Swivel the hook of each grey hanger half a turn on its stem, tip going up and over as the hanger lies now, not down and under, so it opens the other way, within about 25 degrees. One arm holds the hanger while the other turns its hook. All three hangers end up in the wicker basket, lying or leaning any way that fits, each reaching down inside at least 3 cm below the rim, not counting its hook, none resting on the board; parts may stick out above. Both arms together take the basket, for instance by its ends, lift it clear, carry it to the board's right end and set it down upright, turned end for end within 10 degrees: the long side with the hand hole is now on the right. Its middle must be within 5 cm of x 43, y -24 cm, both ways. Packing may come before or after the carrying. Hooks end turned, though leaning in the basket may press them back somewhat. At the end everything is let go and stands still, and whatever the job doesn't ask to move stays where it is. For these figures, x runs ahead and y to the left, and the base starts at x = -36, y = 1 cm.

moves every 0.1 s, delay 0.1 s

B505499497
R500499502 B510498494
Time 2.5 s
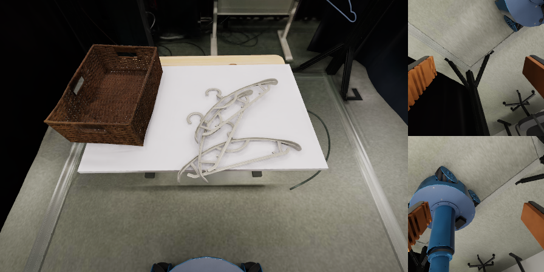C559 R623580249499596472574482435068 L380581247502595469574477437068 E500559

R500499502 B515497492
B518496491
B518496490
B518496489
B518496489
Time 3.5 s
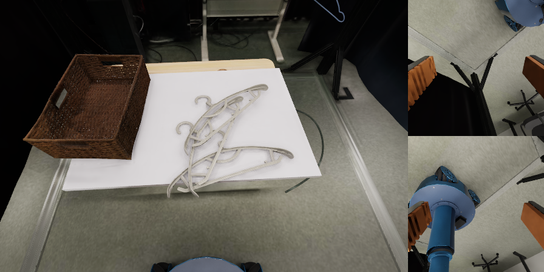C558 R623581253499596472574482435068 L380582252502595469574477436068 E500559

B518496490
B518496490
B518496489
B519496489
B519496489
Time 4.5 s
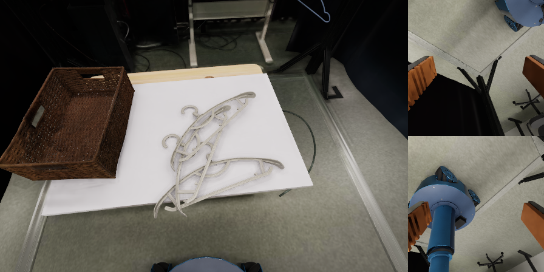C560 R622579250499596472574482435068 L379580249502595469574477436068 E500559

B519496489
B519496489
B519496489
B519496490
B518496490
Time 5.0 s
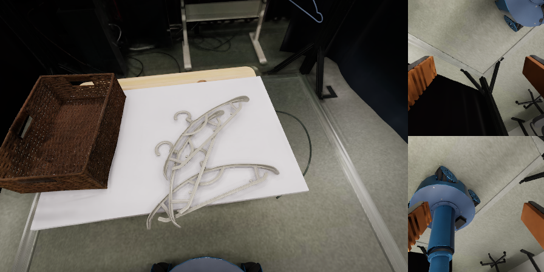C560 R623582255499596472575482437068 L380583249503595469575478438068 E500559

B518496490
B518496490
B518496489
B519496489
B519496489
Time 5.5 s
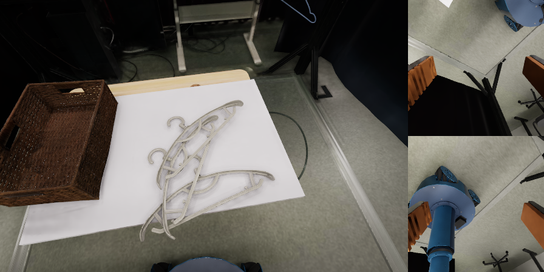C559 R624580250499596472574482435068 L381582248502595469574478437068 E500559

B519496489
B519496490
B518496490
B513497492
B509497495
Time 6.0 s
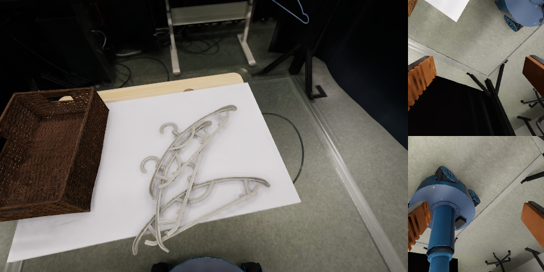C558 R621580257499596472574482435068 L378581254502595469574477437068 E500559

hold
hold
hold
hold
hold
R495502500497508500468 L507502505501500500460
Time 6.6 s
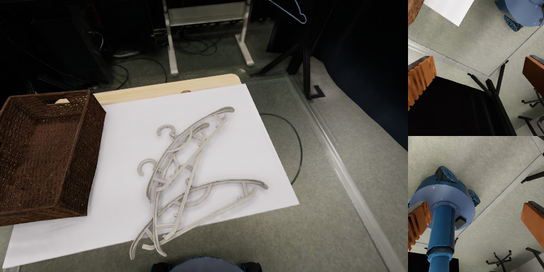C558 R621580257499596472574482436068 L378581253502595469574477437068 E500559

R490503500494516500468 L514504509501500499460
R481504501489529499489 L526507518502499498483
R474505501484540498500 L537510526504499497495
R470506503480544496500 L543512529505499497500
R468506505477546495500 L545513531504499497500
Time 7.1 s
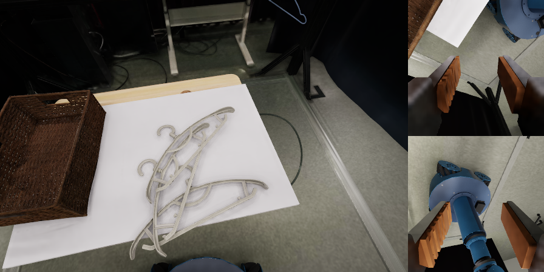C558 R612582257484589458532464412037 L391585262506596474575478437029 E500559

R467505506474545493500 L545513531504500497500
R468504507472544491500 L545512531505499497500
R468503510470541490500 L545512531505499497500
R469503512468540489500 L546513531504500497500
R470503513466538487500 L546513531504499497500
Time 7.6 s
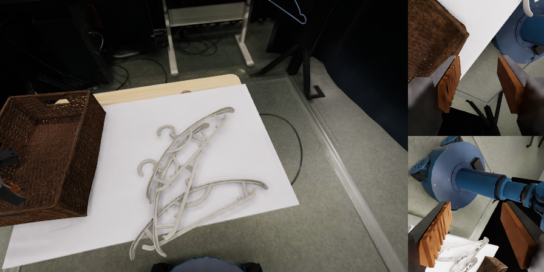C558 R595584261455568442455427449037 L414591279512598482575479437028 E500559

R471503514464536487500 L546513531505499497500
R471504516462533487500 L546513531505499497500
R472505518461532486500 L546513531504499497500
R474506520459530485500 L545513530504500497500
R476507521458528486500 L546513530505500497500
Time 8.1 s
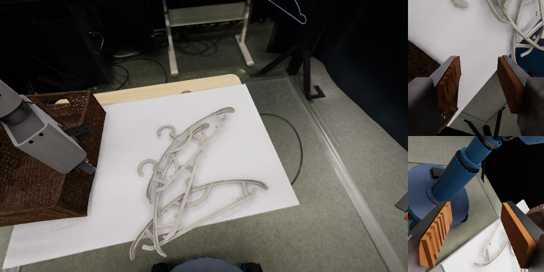C558 R580586270431542441429443542037 L438598297518598491575480437028 E500559

R477509522456526487500 L546513531505499497500
R478510523455525487500 L546513531504499497500
R480512523454522487500 L546513530504499497500
R482514524454521488500 L547513530505499497500
R483516525452519490500 L545512529504499497500
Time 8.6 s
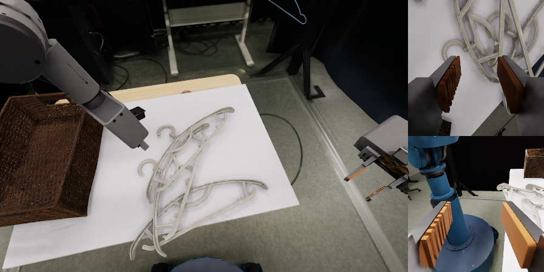C558 R568591282414518453457522588037 L462605314524597500576481438028 E500559

R485518526451518491500 L543512527504499497500
R487520525453516492500 L532510519503500498500
R489521524454515493500 L522507513502500499500
R491516517465511495500 L510503506
R494512512477507497500 L503501501
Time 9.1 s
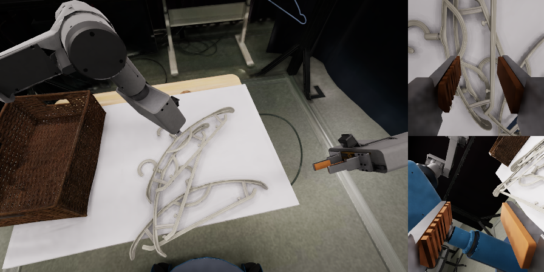C558 R561600295403501474489589544037 L479609325528596506576482438028 E500559

R498506506489504499500
R499502501
hold
hold
hold
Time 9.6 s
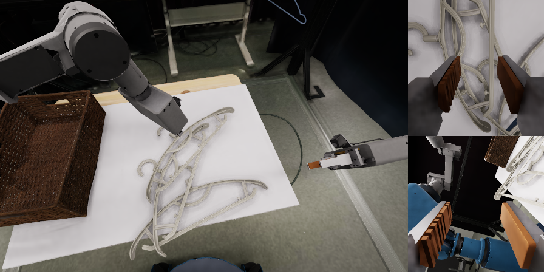C558 R560602298402500479493595530037 L479609325528596506576482437028 E500559

hold
L501507495498500501500
L501513491497500502500
L502525482494501505500
L502535475491501507500
L504539474490501507500
L504539475491501506500
